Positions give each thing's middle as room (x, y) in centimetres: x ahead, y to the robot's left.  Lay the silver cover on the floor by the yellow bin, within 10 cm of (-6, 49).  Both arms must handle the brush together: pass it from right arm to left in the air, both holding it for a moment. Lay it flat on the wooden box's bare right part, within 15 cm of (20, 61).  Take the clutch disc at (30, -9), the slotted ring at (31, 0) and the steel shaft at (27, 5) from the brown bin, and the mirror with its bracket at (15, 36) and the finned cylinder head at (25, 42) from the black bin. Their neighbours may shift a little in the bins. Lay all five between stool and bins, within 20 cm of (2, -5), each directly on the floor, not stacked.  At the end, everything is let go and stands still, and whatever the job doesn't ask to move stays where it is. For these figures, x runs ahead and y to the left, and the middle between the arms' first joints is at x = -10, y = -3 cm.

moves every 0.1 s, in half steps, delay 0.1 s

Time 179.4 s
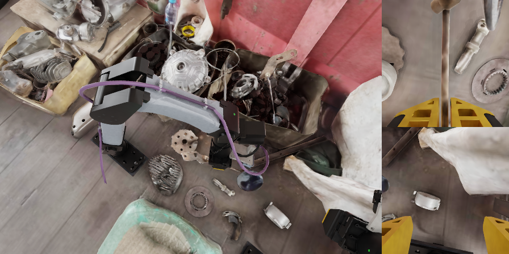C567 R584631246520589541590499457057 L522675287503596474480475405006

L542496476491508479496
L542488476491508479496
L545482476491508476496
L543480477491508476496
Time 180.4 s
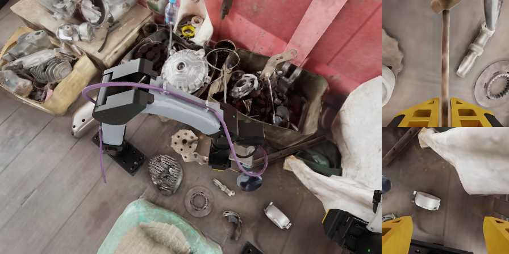C567 R584631246520589541590499457057 L522677287504596473480474405006

L539478478492508481496
L534480482493506482496
L527482488496506485496
L523484494498504488496
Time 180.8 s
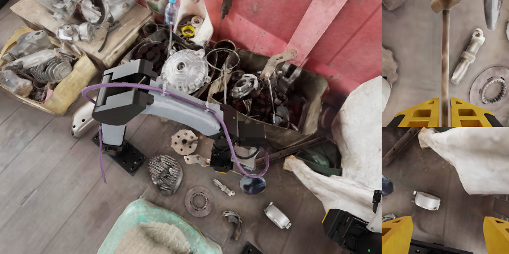C567 R584631246520589541590499457057 L524677284507595470478472407006

L520484496500504490496
L519484498500504490496
L519484498500504490496
L520484496500504490496
L520484496500504490496
L519484498500504490496
L519484498500504490496
L519484498500504490496
L520484496500504490496
L519484498500504490496
L520498496500504490496
L520514496500504490496
L520526496499504493496
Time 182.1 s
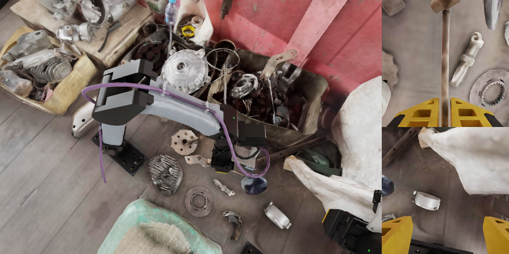C567 R584631246520589541590499457057 L526676284509595470477473407006

L514540499501504494496
L507550499
L504550499
L504538499
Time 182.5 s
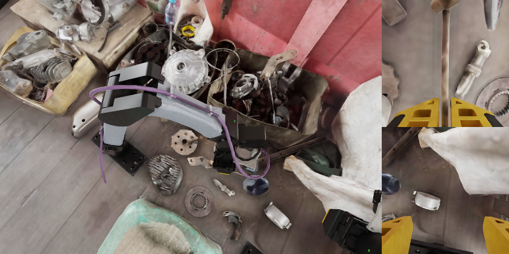C567 R584631246520589541590499457057 L527681284510595470477473407006

L506532501
L504528499
L503524500
L500526500
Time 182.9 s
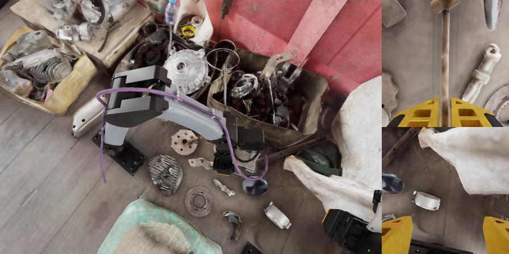C567 R584631246520589541590499457057 L528686284511595470476473407006

L499526498
L497522500
L497524500
L497526500
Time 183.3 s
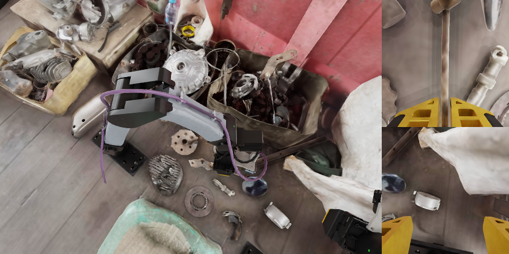C567 R584631246520589541590499457057 L528688284511595470476473407006

L497524500
L494520499
L494514499
L497510500
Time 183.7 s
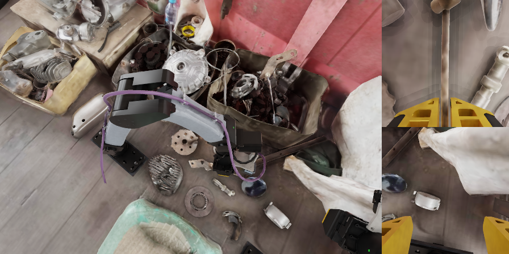C567 R584631246520589541590499457057 L528690284511595470476473407006

L497510500
L497510500
L496510501
L496510501
L496510501
L494510499
L494510499
L496510501
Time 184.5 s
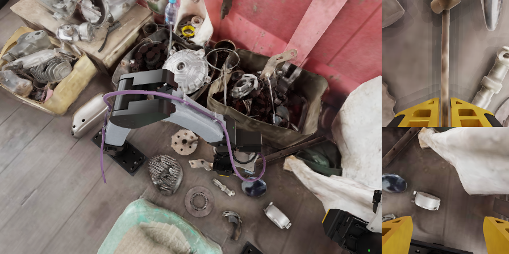C567 R584631246520589541590499457057 L528690284512595470476473407006

L497508500
L497508500
L497508500
L497506500
L497506500
L497506500
L497506500
L497506500
L497506500
L497504500
L497504500
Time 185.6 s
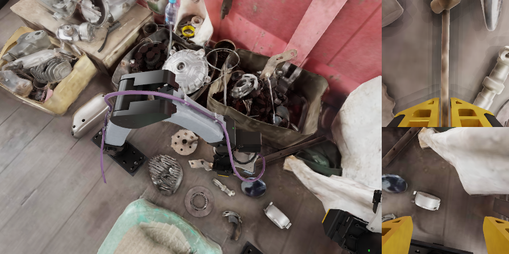C567 R584631246520589541590499457057 L528691284512595470475473407006

hold
hold
hold
L497502500500500500521
L497502500500500500521
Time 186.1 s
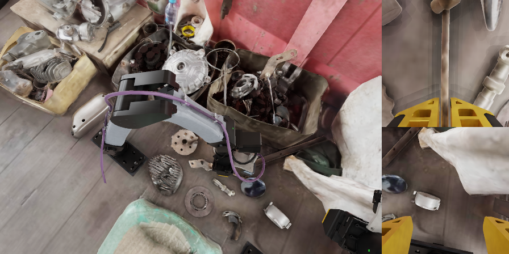C567 R584631246520589541590499457057 L528691284512595470475473407010

L497502500500500500516
L494502502
L491502502
L490502503
